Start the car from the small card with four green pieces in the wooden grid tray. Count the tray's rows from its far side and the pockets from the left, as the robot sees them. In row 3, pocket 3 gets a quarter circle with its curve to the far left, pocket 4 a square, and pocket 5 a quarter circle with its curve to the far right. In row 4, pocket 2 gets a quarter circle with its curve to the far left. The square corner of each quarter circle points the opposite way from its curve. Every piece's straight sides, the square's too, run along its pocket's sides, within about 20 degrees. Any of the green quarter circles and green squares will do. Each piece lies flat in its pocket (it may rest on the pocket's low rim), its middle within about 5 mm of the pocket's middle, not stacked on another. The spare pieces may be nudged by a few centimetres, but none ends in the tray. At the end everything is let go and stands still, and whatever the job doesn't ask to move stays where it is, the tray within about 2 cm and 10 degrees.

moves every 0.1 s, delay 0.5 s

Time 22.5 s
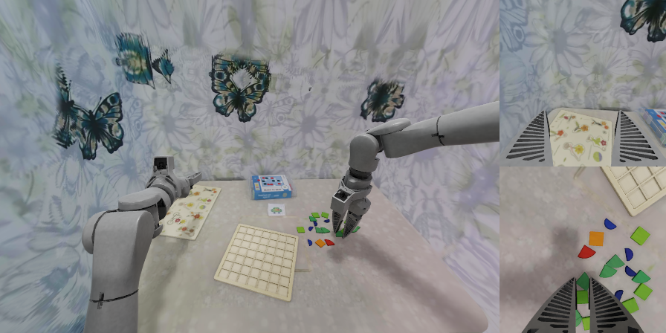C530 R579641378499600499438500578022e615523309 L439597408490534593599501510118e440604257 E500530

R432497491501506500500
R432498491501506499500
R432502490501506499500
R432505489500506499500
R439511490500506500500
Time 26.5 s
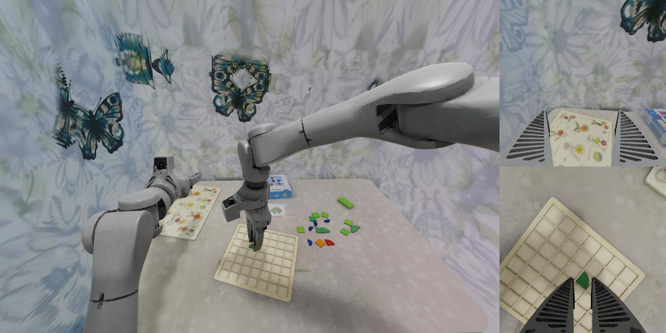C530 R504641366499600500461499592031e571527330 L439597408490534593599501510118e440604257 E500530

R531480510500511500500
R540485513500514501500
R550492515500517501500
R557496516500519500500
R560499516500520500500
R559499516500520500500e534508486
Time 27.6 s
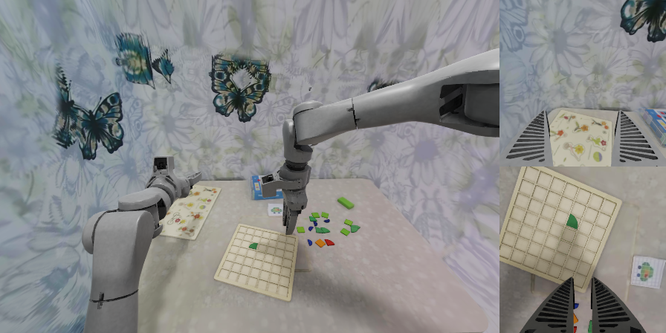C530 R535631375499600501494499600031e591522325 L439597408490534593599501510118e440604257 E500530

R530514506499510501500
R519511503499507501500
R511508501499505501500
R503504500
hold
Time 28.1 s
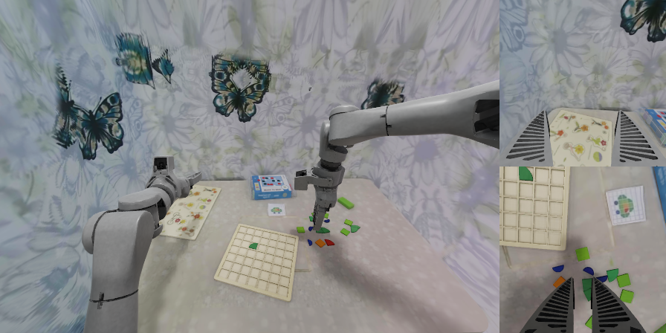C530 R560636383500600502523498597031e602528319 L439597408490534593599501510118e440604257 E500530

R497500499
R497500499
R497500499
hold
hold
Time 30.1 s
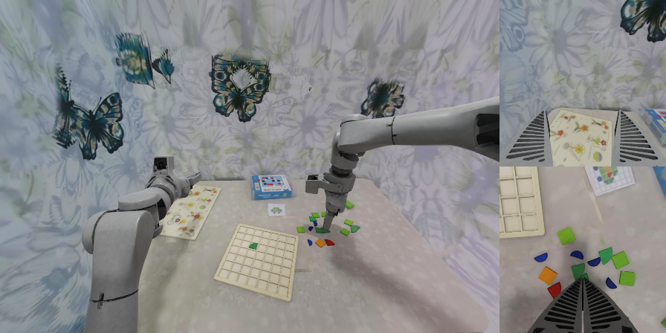C530 R569643384500600502536499593000e604532317 L439597408490534593599501510118e440604257 E500530

hold
hold
R500501499
R501501498499500501500
R502501496
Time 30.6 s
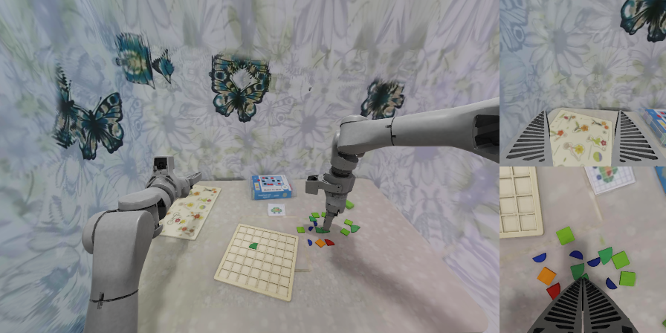C530 R569643384500600502536499593000e604533317 L439597408490534593599501510118e440604257 E500530

R504501494
R505501493
R506501492
R506501493
R506501494
R505496496
R504492497
R501491499500501499533
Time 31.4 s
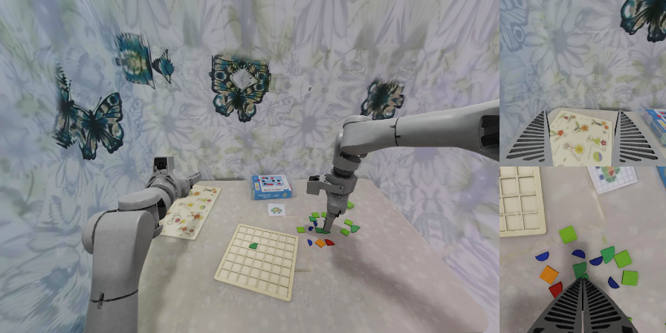C530 R569643383498600501536499593000e605533316 L439597408490534593599501510118e440604257 E500530

R498492500500501499533
R498495500500501499524
R499497501500500499505
hold
R501499501
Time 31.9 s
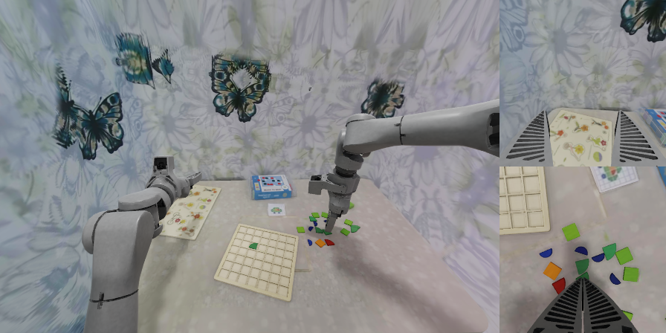C530 R570642382498600501536500593005e607532316 L439597408490534593599501510118e440604257 E500530

R502499501
R503499501
R502499501
hold
hold
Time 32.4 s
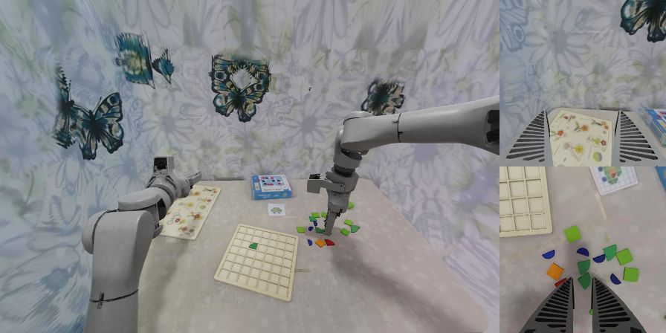C530 R569640381499600500537500593032e606531316 L439597408490534593599501510118e440604257 E500530

hold
R501501500
R501503501
R501504501
R500505500
R499505499
R498505500
R498504500
R498504500
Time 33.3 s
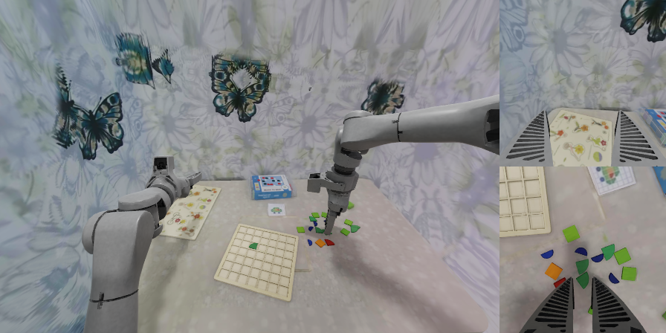C530 R569640382500600501537499593032e606531316 L439597408490534593599501510118e440604257 E500530

R498504500
R498505500
R497504500
R497504500
R497503500
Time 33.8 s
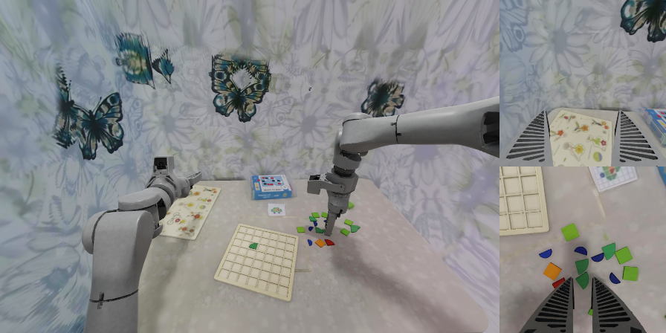C530 R570642382500600501537499593032e605532317 L439597408490534593599501510118e440604257 E500530

R497503501
R497502501
R497502500
R497501500
R497501501
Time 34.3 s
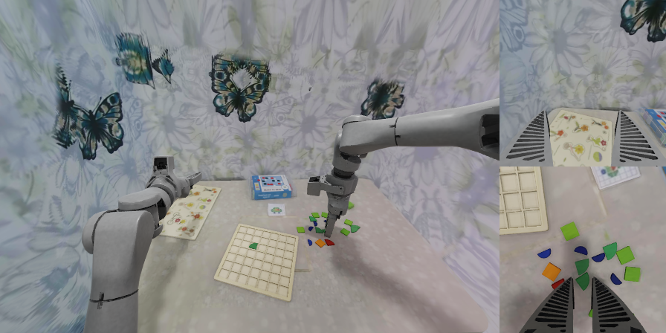C530 R570643382500600500537499593032e605532317 L439597408490534593599501510118e440604257 E500530

R497501501
R497501500
R497501500
R497501500
R497501500
R497501500
R497501500
R497501500
R497501500
R497501500501500501484
R497501500501500501485
R498501499500500501492
R497500501
R498500500
R498500500
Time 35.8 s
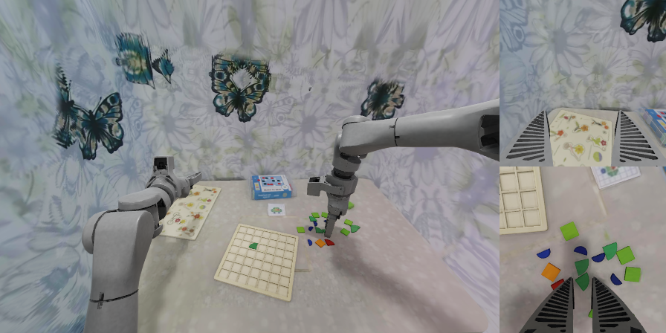C530 R570644382500600501537499593029e605533317 L439597408490534593599501510118e440604257 E500530

R498500500500500500506
R498500500
R498500500
R498500499
R498500499
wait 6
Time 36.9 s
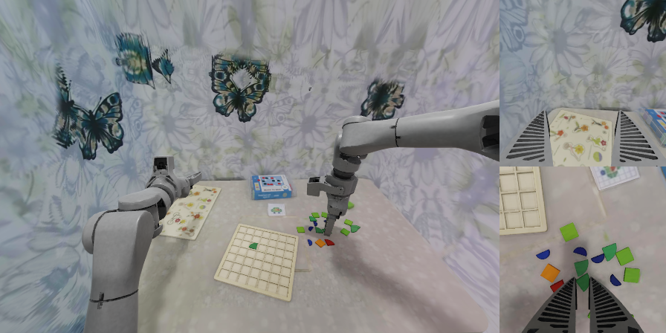C530 R570644382500600502537498593022e605533316 L439597408490534593599501510118e440604257 E500530

hold
R500492500
R499483500499500501500
R489477498500495501500
R480477496500491500500
R465478492500485500500
R454479490501480499500
R442487486501476499500
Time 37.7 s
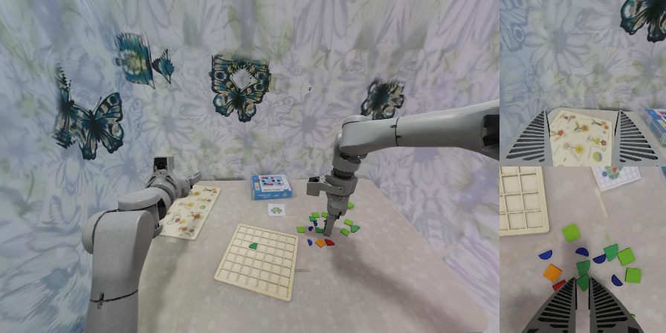C530 R569642381500600501537500593022e605532317 L439597408490534593599501510118e440604257 E500530

R436495485501473500500
R433499483501472500500
R433500482501472500500
R432502482500472499500
R431504483500472499500e456505515
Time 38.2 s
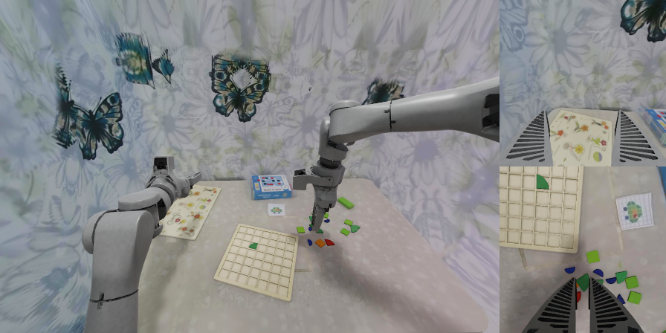C530 R553632377499600500516500599022e601525319 L439597408490534593599501510118e440604257 E500530

R437510485501475500500e459510511
R444516483500478500500
R457516487500482500500
R465514490500485500500
R479512494500490499500
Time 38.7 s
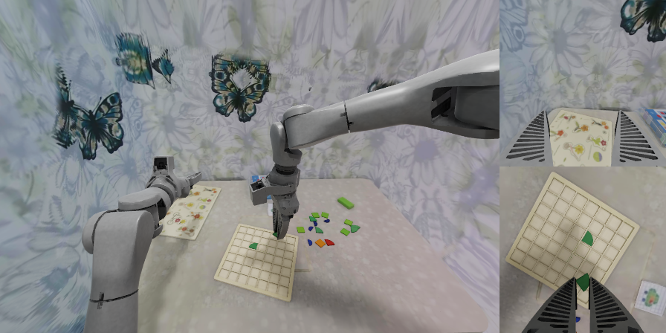C530 R520632368499600500470500596022e586523327 L439597408490534593599501510118e440604257 E500530

R487510496500494499500
R496508499500497499500
R500507500
R503507501e498496500
R503507501e498495500
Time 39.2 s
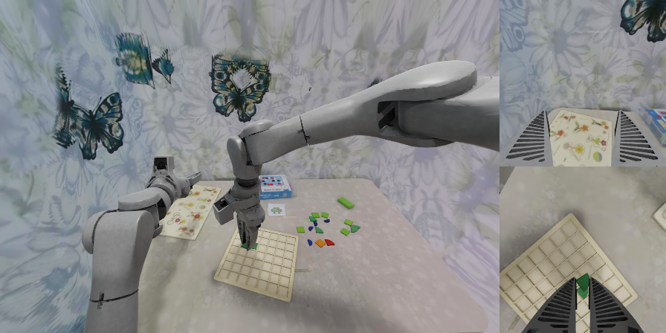C530 R497637362498600500443499582022e570527330 L439597408490534593599501510118e440604257 E500530

R501503502
R501502502
R502502502
R502502501
R502502500
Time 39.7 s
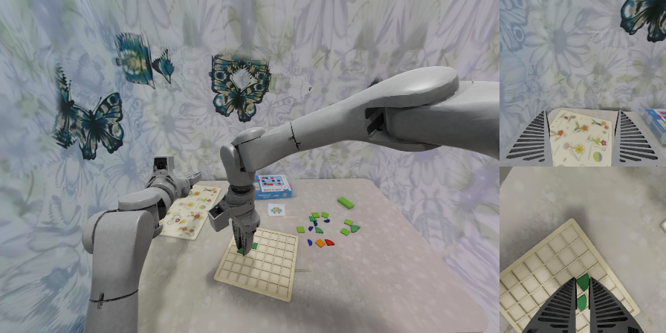C530 R494641361499600499440500580022e566529330 L439597408490534593599501510118e440604257 E500530

R502502500
R502501500
hold
hold
hold
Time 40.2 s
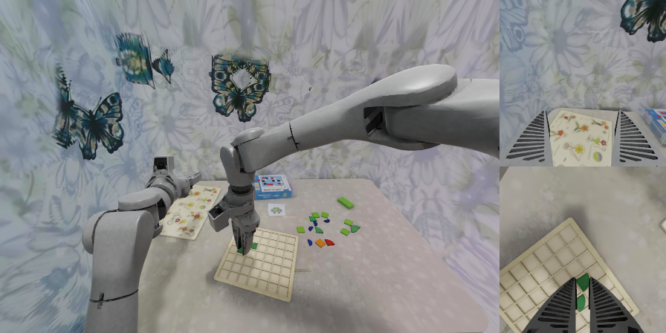C530 R494641362499600499440500580022e566528330 L439597408490534593599501510118e440604257 E500530

R500500501500500500514
R500500501500500500509
R501500500500500500505
hold
hold
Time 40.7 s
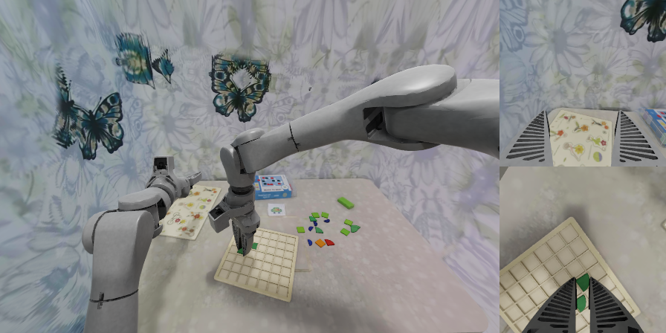C530 R494642361499600499439500580022e566528330 L439597408490534593599501510118e440604257 E500530

hold
R501491500
R501483501
R510478504501495500500
R517476507501490501500
R534481513501482501500
R546486517500477500500
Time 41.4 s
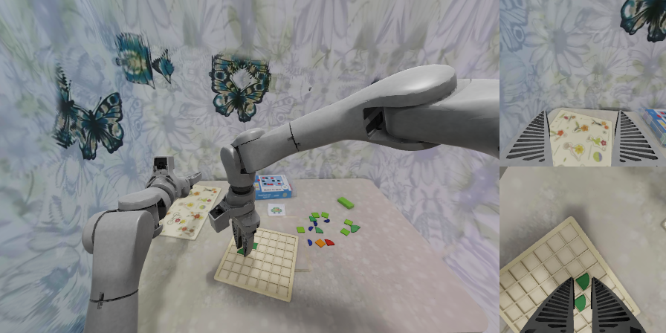C530 R495641362499600499439500579031e567528330 L439597408490534593599501510118e440604257 E500530

R555492519500473500500
R559495521500471501500e539487488
R562497520500470501500e535491487
R560495522501469501500
R561501521500469501500
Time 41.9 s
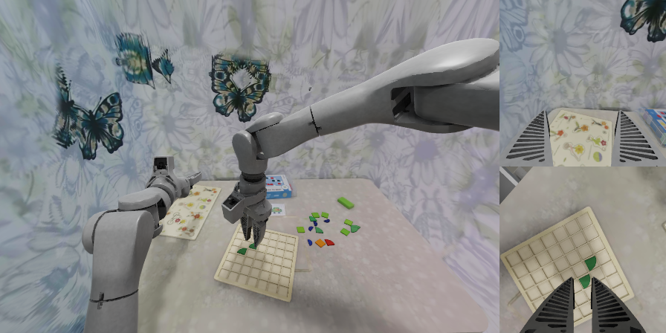C530 R505633364499600499425500567031e576521329 L439597408490534593599501510118e440604257 E500530

R563507519499470500500
R557514514499473500500
R550518511499476500500
R537516508499481500500
R531515504498486500500
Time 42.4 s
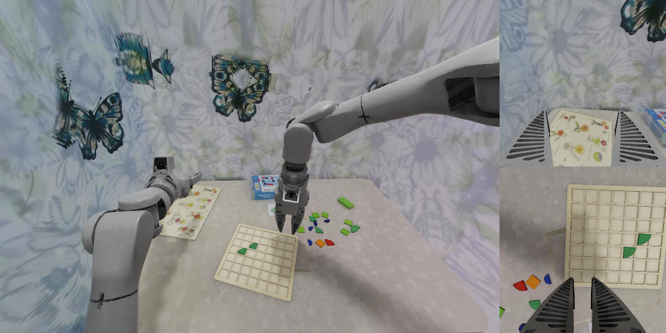C530 R534631375499600500402499519031e592517324 L439597408490534593599501510118e440604257 E500530

R519511502499491501500
R512508500499494501500
R504504501499497500500
hold
R497501500
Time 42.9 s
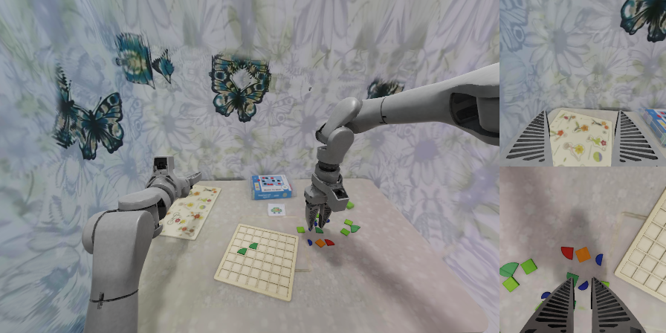C530 R559638383500600500403500476031e596524323 L439597408490534593599501510118e440604257 E500530

R497500500
R498500500
R498500500
hold
hold
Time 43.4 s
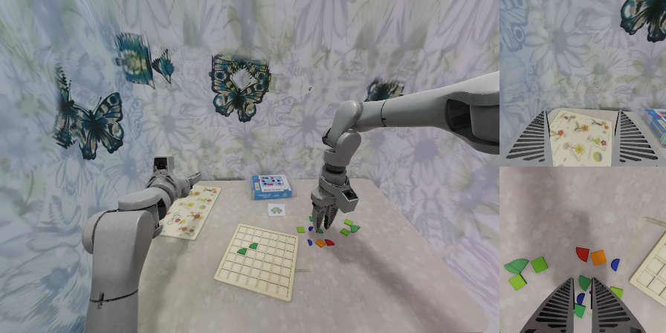C530 R564640384501600499405500469031e595528323 L439597408490534593599501510118e440604257 E500530

hold
R499501500501498501500
R498502501501496501500
R498503502500496500500
R498503501500497500500
R499503500e497492501
R500503500e498490501
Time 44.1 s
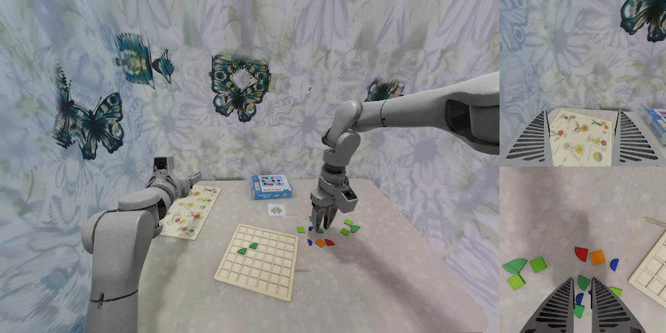C530 R563640383500600499405500468031e595528323 L439597408490534593599501510118e440604257 E500530

R498500504
R497501503
R499503501
R501504500
R502504500e499493501
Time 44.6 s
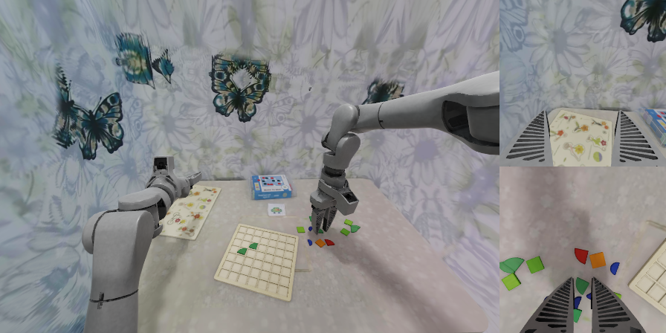C530 R563642383500600498407499464031e595528323 L439597408490534593599501510118e440604257 E500530

R502504500e498492501
R499500503
R499501502
R499501502
hold
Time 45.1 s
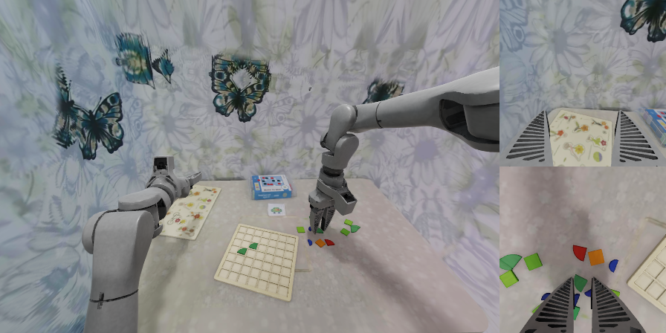C530 R562643384499600499407499464030e594526324 L439597408490534593599501510118e440604257 E500530

hold
hold
hold
hold
hold
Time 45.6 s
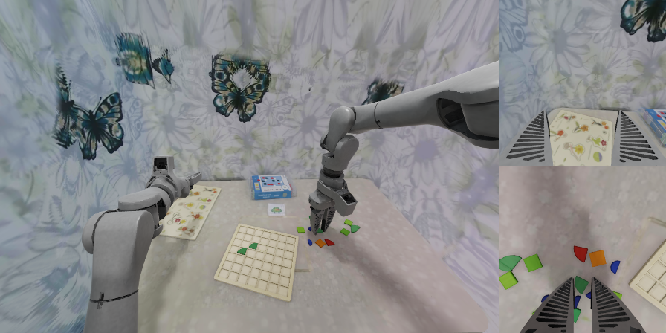C530 R562644384499600499407499464030e593525324 L439597408490534593599501510118e440604257 E500530

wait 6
R501501501500499500487
R501501501500499500487
R502501500500499500494
R502501499
hold
hold
R501501500500500500506
hold
hold
hold
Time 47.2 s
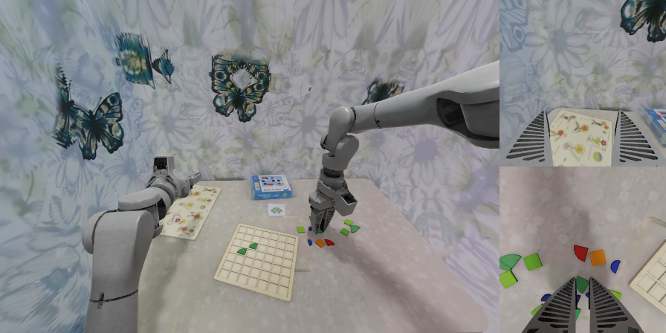C530 R562644384499600499407499463022e593524324 L439597408490534593599501510118e440604257 E500530

R500492499
R500484499
R491477496500501500500
R483476492
R471477487500502500500
R463477484501503500500e495472500
R454484482501504500500e491475501
R450490483501504500500
R448499480501504500500
R449503479501504500500
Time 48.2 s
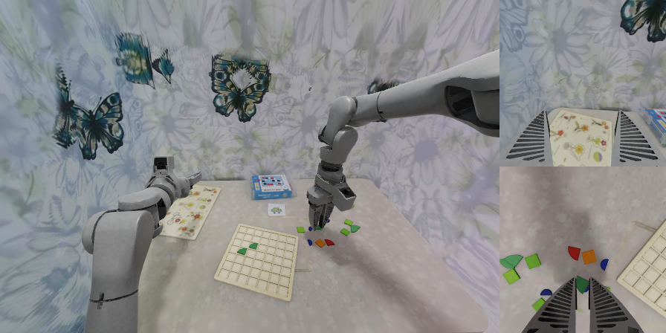C530 R558636381500600498406499465022e594519324 L439597408490534593599501510118e440604257 E500530

R453509480501503500500
R457513482501503500500
R464513485
R469512487500501501500e487512505
R478509491e492511504
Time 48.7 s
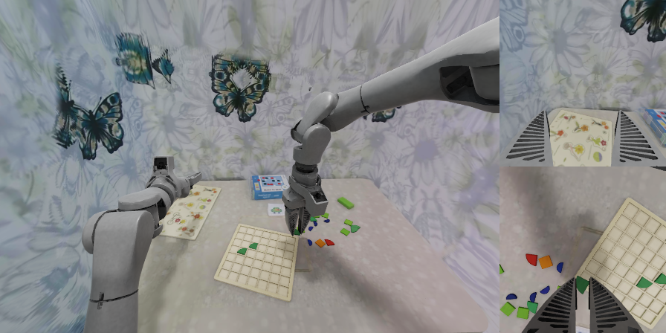C530 R536632371500600499404499473022e589511325 L439597408490534593599501510118e440604257 E500530

R484508492499501501500
R491505496
R493504499
R495504501
R495504501
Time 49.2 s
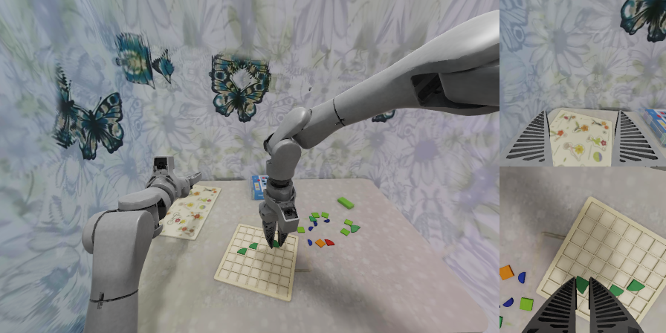C530 R520638364501600500403501478022e581513328 L439597408490534593599501510118e440604257 E500530

R496503502
R497502502
R497501502
R497500502
R497499502
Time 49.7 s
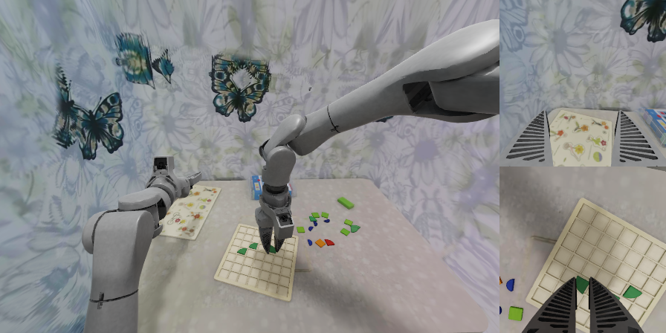C530 R518641362501600499402500479022e580515328 L439597408490534593599501510118e440604257 E500530

R497499502
R497499502
R498499502
hold
hold
hold
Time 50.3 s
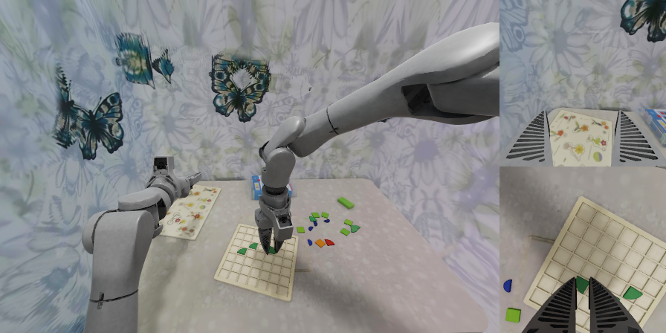C530 R517642362500600499402500478022e579516328 L439597408490534593599501510118e440604257 E500530

hold
hold
R499500499
R498500499
hold
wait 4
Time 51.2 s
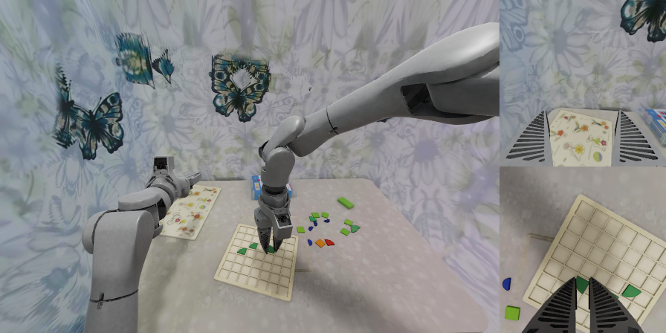C530 R516642362500600499402500478022e579516328 L439597408490534593599501510118e440604257 E500530

hold
R500500500500501500514
R500500500500501500509
R500500499500500501505
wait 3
R501491502
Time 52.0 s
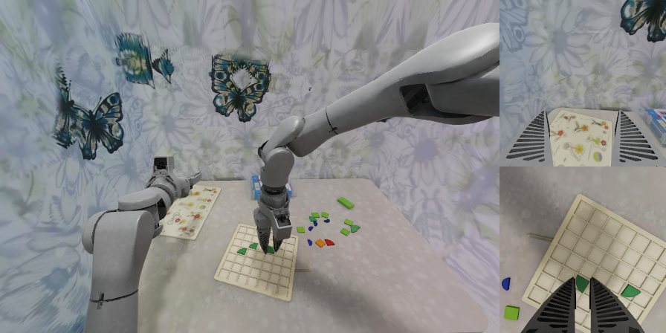C530 R516642362500600499402500478028e579516328 L439597408490534593599501510118e440604257 E500530

R501483501
R507478505500501500500
R513477509499502500500
R524481517499505500500
R532486523500506500500
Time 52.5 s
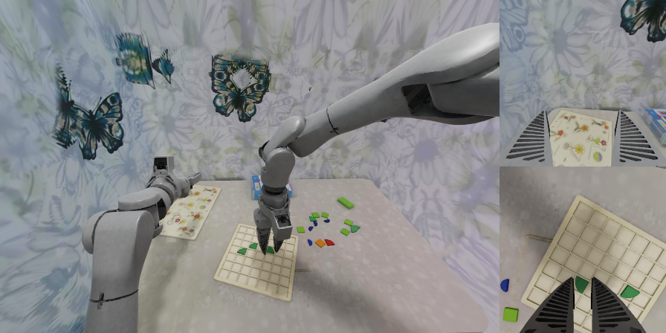C530 R516641362499600499402499479031e580516328 L439597408490534593599501510118e440604257 E500530

R541498528500507500500
R544507531499507500500
R542515527499507500500
R538518522499506500500e508525499
R531518516499505500500e505524500
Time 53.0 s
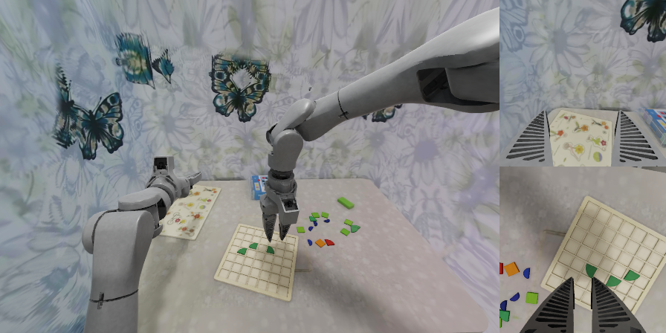C530 R522632368499600500402499483031e583512327 L439597408490534593599501510118e440604257 E500530

R523516512499504500500
R515512507
R509509504499501500500
R503505500
R500502498
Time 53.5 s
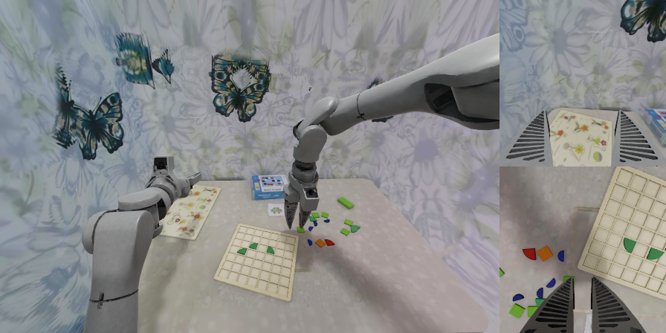C530 R541636382499600500400499494031e588518326 L439597408490534593599501510118e440604257 E500530

R499501498
R499501498
R500500498
R500500498
hold
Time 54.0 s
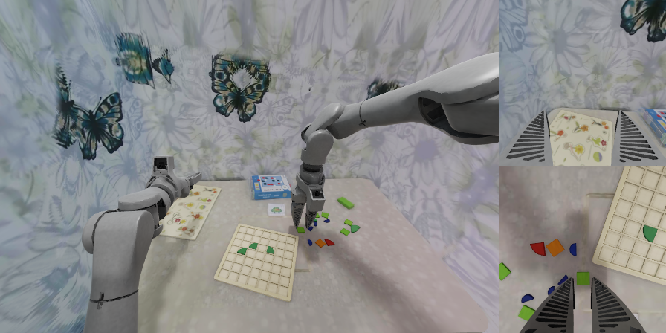C530 R547640386499600500400499498031e588524326 L439597408490534593599501510118e440604257 E500530

hold
hold
R500501499
R500503500
R500503500
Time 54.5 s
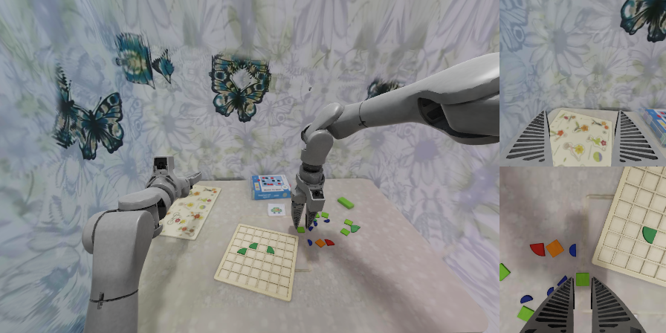C530 R547640386499600499400499497031e588524326 L439597408490534593599501510118e440604257 E500530

R500503500
R499503501
R499504501
R499503500
R500503500
R500503501
R500504501
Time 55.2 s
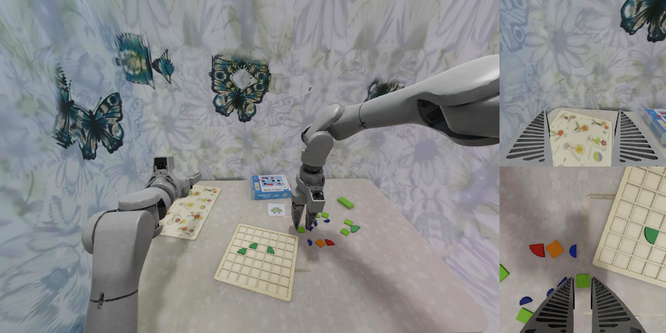C530 R547641386499600499400499497031e588524326 L439597408490534593599501510118e440604257 E500530

R499503501
R499503501
R499502502
R500502502
R500501502
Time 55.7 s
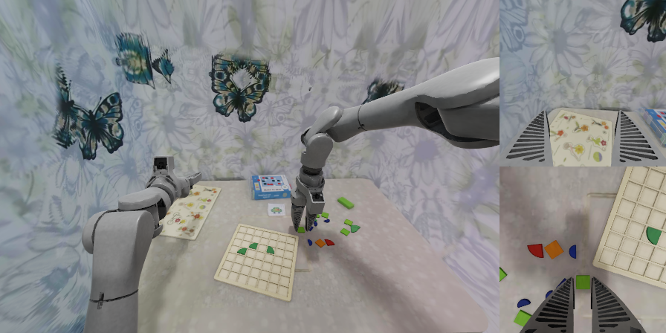C530 R547643385499600499400499497031e587525326 L439597408490534593599501510118e440604257 E500530

R500501502
R500501502
R500501502
R500501502
R500501502
